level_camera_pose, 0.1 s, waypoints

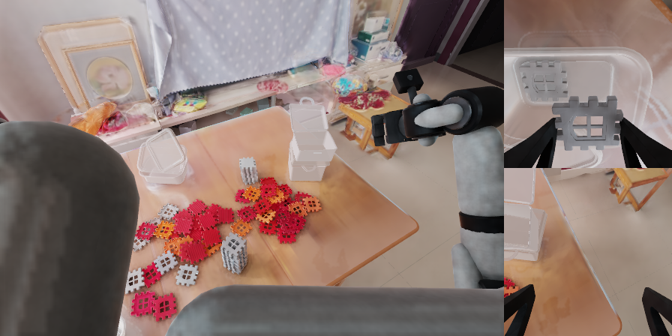R 340 362 477, 14 68 72, 98 -21 1, 89. L -358 598 57, 0 100 0, -40 0 -92, 52. Base. Camera 681, 0 72 69, 100 0 0
R585591369514568572598479501089 L410649264500600500460500408052 B500500500

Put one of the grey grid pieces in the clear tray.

L410657264500600500459500409046
